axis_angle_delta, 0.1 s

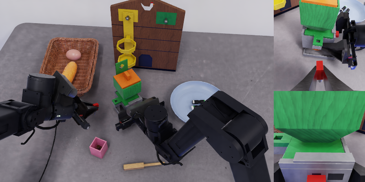R 391 53 54, 79 57 -21, 59 -81 -1, 60. L 316 148 115, 52 -65 -56, -73 -68 11, 9. Camera -131 -16 743, 64 5 -77, 9 -100 0

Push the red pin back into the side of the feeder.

right position: 0.0 0.0 0.0; rotation: 0.17 0.12 0.98 0.2; gripper: 1.8
left position: 3.1 -3.1 2.4; rotation: -0.49 -0.82 -0.30 18.7; gripper: 0.0
